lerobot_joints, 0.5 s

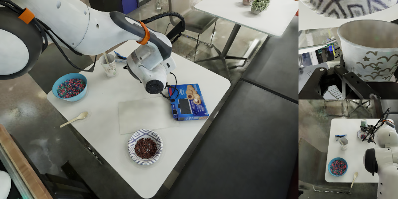R joints -3 64 -9 -74 119 130 -125, 850 -13 116, 77 54 -34, -49 84 23, 72. Camera 313 -405 650, 43 37 -82, 64 -77 -1
{"j1.pos": -2.5, "j2.pos": 64.1, "j3.pos": -9.3, "j4.pos": -74.4, "j5.pos": 119.4, "j6.pos": 130.5, "j7.pos": -124.5, "grip.pos": 82}

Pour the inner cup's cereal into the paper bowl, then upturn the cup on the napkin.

{"j1.pos": -2.6, "j2.pos": 62.1, "j3.pos": -9.9, "j4.pos": -77.7, "j5.pos": 118.4, "j6.pos": 129.8, "j7.pos": -125.7, "grip.pos": 82}
